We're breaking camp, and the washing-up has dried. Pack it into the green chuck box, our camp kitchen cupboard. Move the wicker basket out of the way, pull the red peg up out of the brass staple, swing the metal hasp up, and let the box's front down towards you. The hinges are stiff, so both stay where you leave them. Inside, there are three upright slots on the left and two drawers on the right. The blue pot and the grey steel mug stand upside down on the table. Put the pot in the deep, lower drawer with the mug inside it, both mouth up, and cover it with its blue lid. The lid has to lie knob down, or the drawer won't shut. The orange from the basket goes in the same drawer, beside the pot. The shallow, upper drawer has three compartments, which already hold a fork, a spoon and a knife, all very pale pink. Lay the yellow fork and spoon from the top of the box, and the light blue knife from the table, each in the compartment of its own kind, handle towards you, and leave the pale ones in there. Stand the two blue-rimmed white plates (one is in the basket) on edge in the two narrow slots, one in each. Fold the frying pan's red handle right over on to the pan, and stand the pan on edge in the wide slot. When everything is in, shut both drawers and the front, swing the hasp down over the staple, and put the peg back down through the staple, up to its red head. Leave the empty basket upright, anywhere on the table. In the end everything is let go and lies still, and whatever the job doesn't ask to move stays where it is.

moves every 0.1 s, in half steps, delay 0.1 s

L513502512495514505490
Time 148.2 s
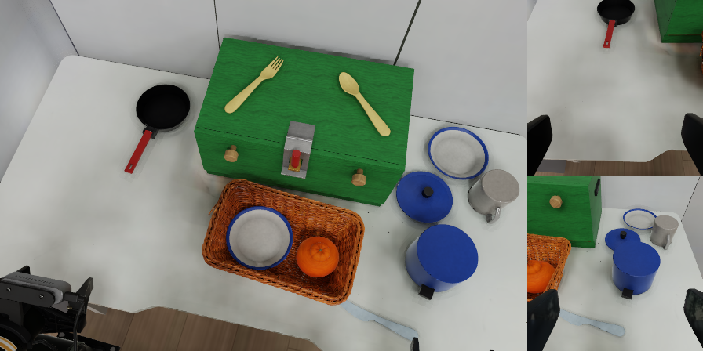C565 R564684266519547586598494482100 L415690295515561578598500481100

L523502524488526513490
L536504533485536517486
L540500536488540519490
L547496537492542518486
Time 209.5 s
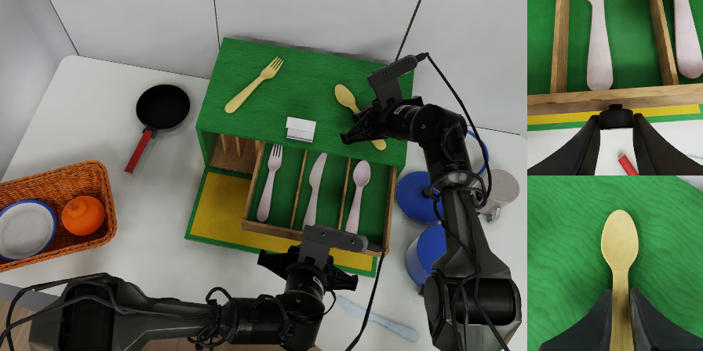C565 R543694372469575558587498549014 L519706311517576562596501473024

L493502465492498502490
L494500471492498502490
L495500475494498499490
L495502477
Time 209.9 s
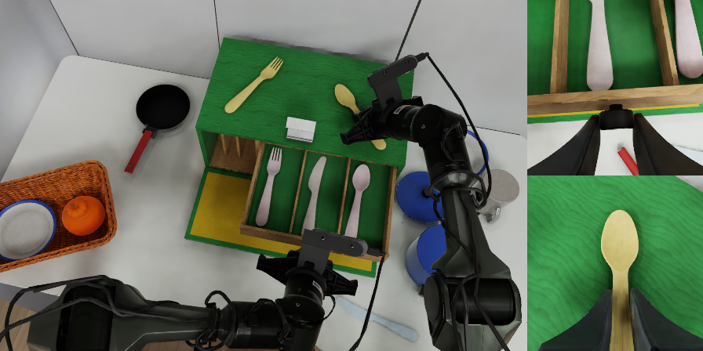C565 R543694372469575558587498549014 L518706309517577561596501473024

L495502477
L495502477
L496502480
L498500488
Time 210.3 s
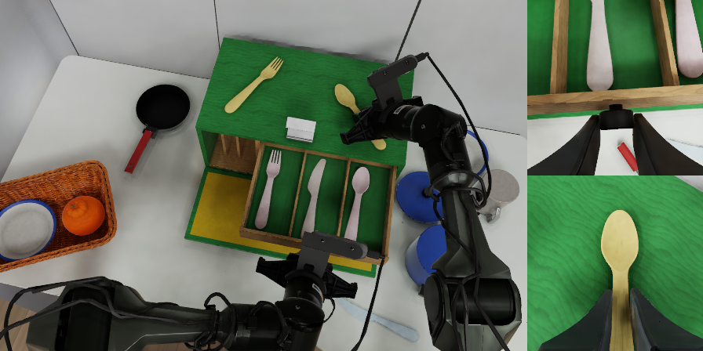C565 R543694372469575558587498549014 L518706307517578560596501473024

L499500494
L499500496
hold
R499480494498502498490 L499500496498500500518
R496460491496504499490 L499500496498500500518
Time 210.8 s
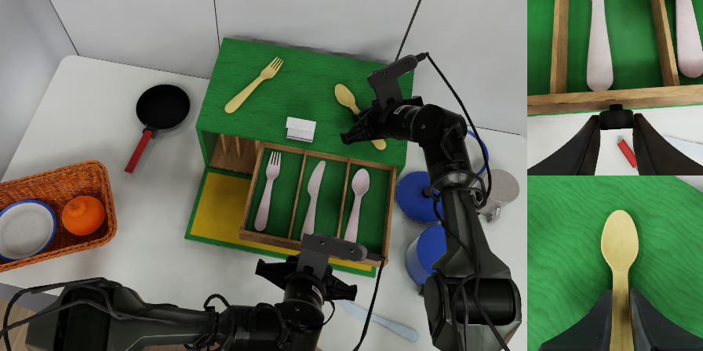C565 R543694372469575558587498549014 L518705306517578560596500473027

R486454474491512498490 L500504498498500500512
R478450464491520498490 L498524502
R472452445491530496490 L494504499499502506500
R467458429491538496490 L491476498499506504500
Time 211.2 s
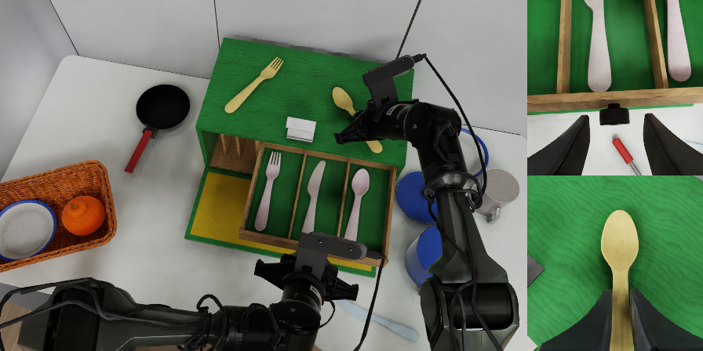C565 R540691368474579555590500543014 L518702305519578560596496474041

R481468447495528497490 L491474498499506504500
R485470446497530496490 L472476492497512505500
R483468440499532496490 L452488486495518507500
R490468451502528498490 L454498485495516507500
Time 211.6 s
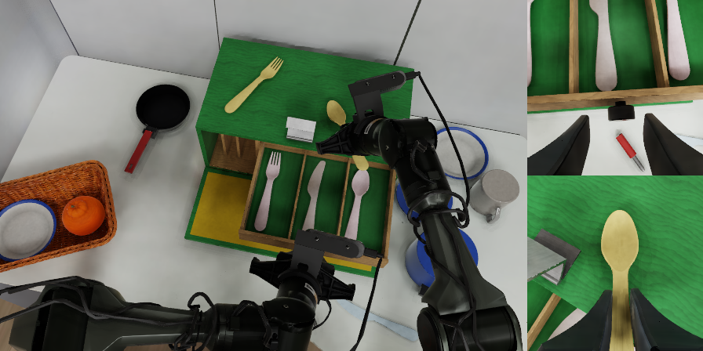C565 R534688358485583553596500528014 L514698305519579558596497471041

R489466455504526499490 L447516482494518509500
R491468455504524497490 L441528482492520510500
R491470449504528497490 L428538478492522512500
R494472460504520497490 L448530484494516509500
